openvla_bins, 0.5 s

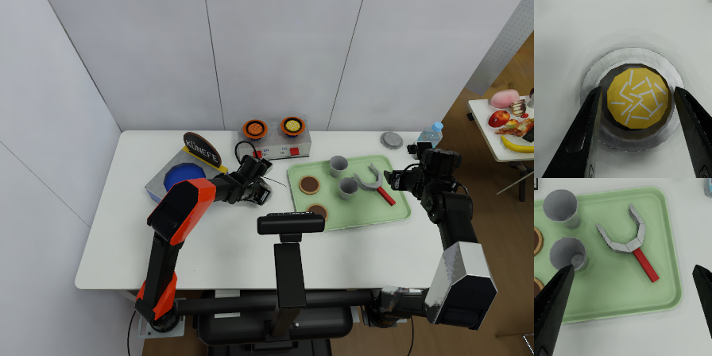R 373 -11 872, -1 -30 95, 100 0 2, 86. L -22 42 1068, 34 5 94, 79 52 -31, 53. Camera 955, 1 -53 -85

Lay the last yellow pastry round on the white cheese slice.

138 116 160 133 134 136 232 122 123 107 128 128 128 147
